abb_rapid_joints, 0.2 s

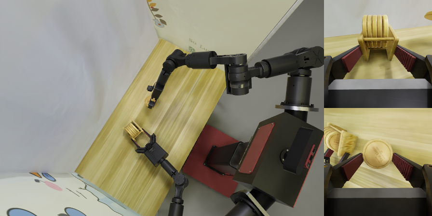R joints 20 108 -103 -57 -113 43 -17, 560 -21 93, 11 32 -94, 19 -94 -29, 75. L joints 77 80 -41 -94 49 54 -87, 541 182 39, 88 -27 -38, -29 -96 0, 75. Camera 340 247 1478, 11 -19 -98, -87 -49 0
T_ROB_R: MoveAbsJ [19.9,107.7,-102.6,-56.8,-113.1,42.9,-17.0], vmax, fine, tool0;
T_ROB_R: g_MoveTo 74.9;
T_ROB_L: MoveAbsJ [77.3,79.7,-41.1,-94.3,49.1,53.8,-87.2], vmax, fine, tool0;
T_ROB_L: g_MoveTo 75.1;

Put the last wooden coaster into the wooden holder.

T_ROB_R: MoveAbsJ [23.2,107.3,-97.5,-60.3,-106.6,39.0,-0.7], vmax, fine, tool0;
T_ROB_R: g_MoveTo 68.9;
T_ROB_L: g_MoveTo 68.7;
